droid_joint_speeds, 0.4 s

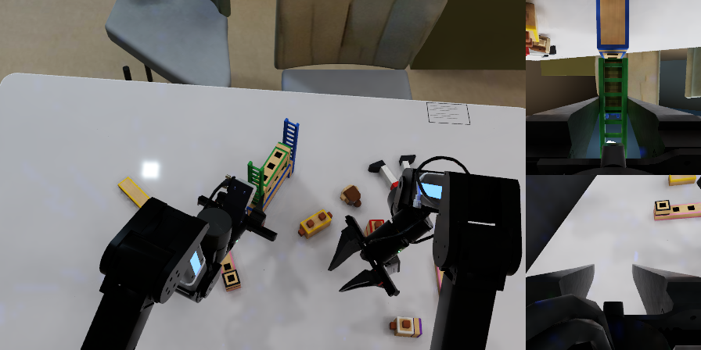R joints -7 137 84 -66 -38 56, 306 -172 119, -35 70 -63, 94 31 -17, 46. L joints -28 147 63 70 3 0, 485 -18 120, 82 -49 -31, 51 86 1, 31. Camera 6 -11 1023, 50 -2 -86, -4 -100 1

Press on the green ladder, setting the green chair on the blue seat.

[0.00, 0.00, 0.00, 0.00, 0.00, 0.00, 0.44, 0.01, 0.00, 0.00, 0.00, 0.01, 0.00, 1.00]
